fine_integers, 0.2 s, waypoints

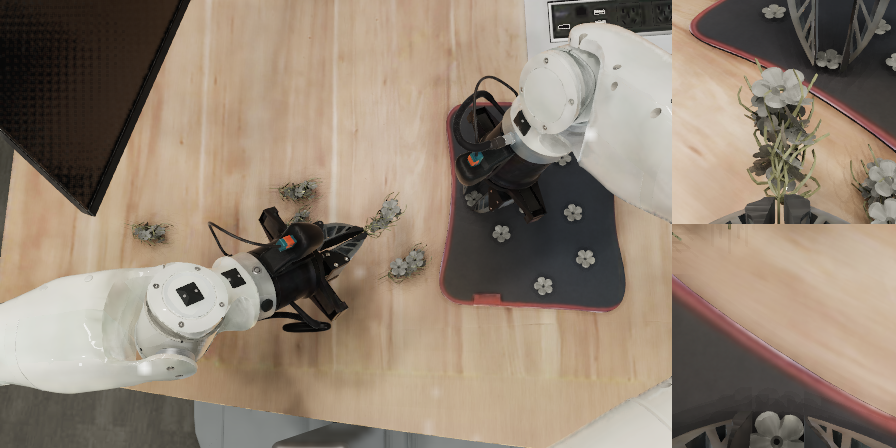R 353 -252 20, -18 38 -91, 91 41 0, 19. L 293 -99 73, 44 -63 -64, -82 -57 0, 4. Camera 120 -205 842, 24 16 -96, -1 -99 -17
35298,-25168,1999,-14930,-23173,-3267,1890,29325,-9929,7262,22480,-11716,10519,356

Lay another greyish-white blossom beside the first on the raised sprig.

35155,-23914,5703,-14947,-23170,-3339,0,29327,-9912,7255,22470,-11702,10528,0
